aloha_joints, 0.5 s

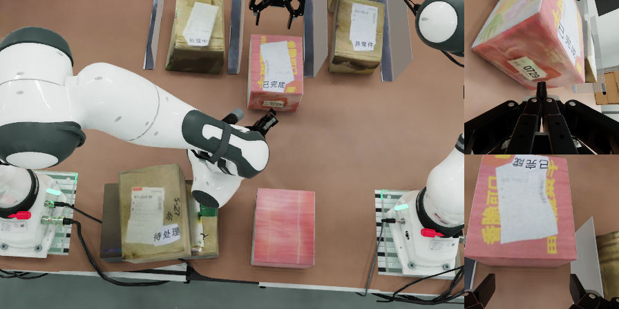R joints 11 48 30 -75 -1 100 -145, 503 -109 122, -47 11 -88, 1 99 11, 89. L joints -79 33 -2 -118 113 128 143, 245 -113 90, 79 -45 -43, 14 -54 83, 1. Camera -231 -14 1160, 31 0 -95, 4 -100 1
[-1.373, 0.572, -0.036, -2.067, 1.973, 2.232, 2.489, 0.01, 0.194, 0.840, 0.526, -1.305, -0.025, 1.754, -2.525, 0.99]

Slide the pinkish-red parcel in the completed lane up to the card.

[-1.427, 0.322, -0.083, -2.312, 1.835, 2.170, 2.541, 0.00, 0.245, 0.443, 0.548, -1.768, -0.121, 2.043, -2.299, 0.80]
